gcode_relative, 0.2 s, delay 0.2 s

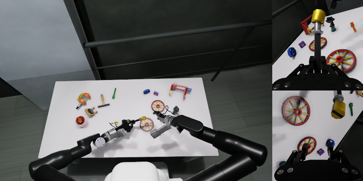R 417 -157 192, 48 34 -81, 58 57 58, 40. L 402 2 134, 50 -83 -25, -83 -38 -41, 12. Camera 50 -2 1277, 46 -3 -89, -6 -100 0

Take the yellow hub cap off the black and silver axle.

T1 G91 G1 X-8.8 Y15.0 Z5.9 A2.2 B-3.4 C5.3 S40.5
T2 G91 G1 X0.7 Y-0.7 Z1.6 A0.0 B0.0 C0.0 S0.0
